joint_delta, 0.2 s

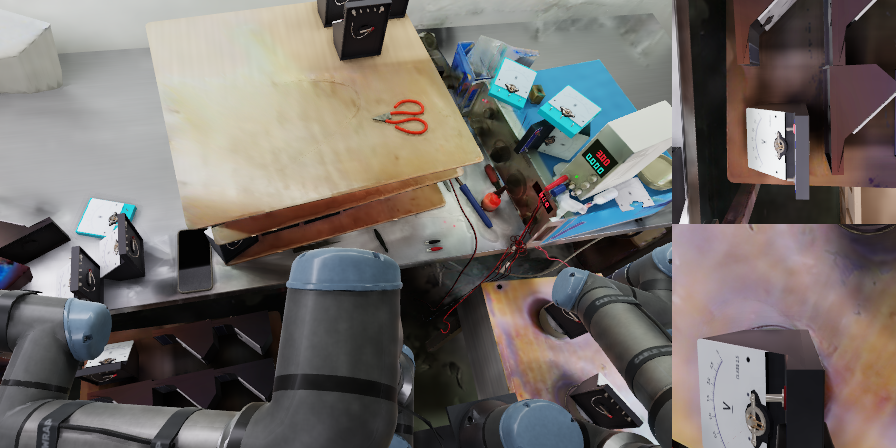R joints -120 -84 -141 -43 89 126, 219 -432 47, 1 -3 -100, -39 92 -3, 16. L joints -16 -105 -100 -64 88 163, 300 648 142, 4 0 -100, -100 0 -4, 87. Camera 53 278 1027, 43 -16 -89, -19 -98 9

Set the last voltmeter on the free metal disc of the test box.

R500495497507500500484 L500500500500500500501
